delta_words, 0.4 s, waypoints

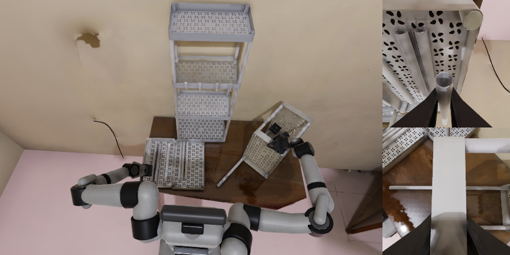R 421 1060 572, -42 82 39, 69 1 72, 34. L -261 1290 517, -2 93 38, -100 -4 4, 15. Camera 1373, 1 85 53, 100 -1 0

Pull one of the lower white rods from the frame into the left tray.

R right 0 close 34 L right 1 down 53 near 1 tipaway 0 close 15
